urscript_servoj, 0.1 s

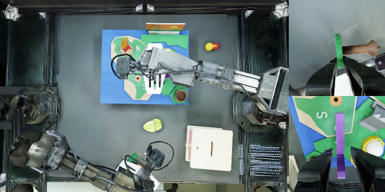R joints -16 18 -16 0 87 -13, 120 -41 178, 0 -1 -100, 100 -3 1, 28. L joints -27 38 -34 2 99 -82, -213 46 111, 15 20 -97, -57 -79 -24, 6. Camera 6 -14 861, 5 2 -100, 0 -100 -2
servoj([-0.2813, 0.3128, -0.2750, 0.0063, 1.5262, -0.2329]) # right
rq_move(136) # right
servoj([-0.4765, 0.6713, -0.5908, 0.0397, 1.7291, -1.4311]) # left
rq_move(227) # left

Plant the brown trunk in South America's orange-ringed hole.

servoj([-0.4756, 0.6714, -0.5990, 0.0394, 1.7308, -1.4303]) # left
rq_move(255) # left
